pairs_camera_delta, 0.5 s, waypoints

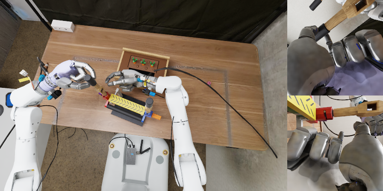R -154 -53 655, -84 46 -28, 45 32 -83, 32, tips -64 -139 231, -60 -180 231, -30 -142 132, -10 -145 128, 10 -152 121. L -181 -47 505, 87 48 -14, 50 -82 28, 18, tips -53 159 213, -54 190 216, -24 158 120, -4 160 116, 15 166 107. Camera 882, 0 -27 -96

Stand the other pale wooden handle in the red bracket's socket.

R: position x=+0 y=+0 z=+0 rotation rx=+0.1 ry=+0.0 rz=-0.1 grip=+2 thumb thumb_x=+0 thumb_y=+0 thumb_z=+0 index index_x=+0 index_y=+0 index_z=+0 ring ring_x=+0 ring_y=+0 ring_z=+0 little little_x=+0 little_y=+0 little_z=+0 | L: position x=+1 y=-6 z=+2 rotation rx=-0.1 ry=+1.5 rz=+6.7 grip=-18 thumb thumb_x=+0 thumb_y=+0 thumb_z=+0 index index_x=+0 index_y=+0 index_z=+0 ring ring_x=+0 ring_y=+0 ring_z=+0 little little_x=+0 little_y=+0 little_z=+0
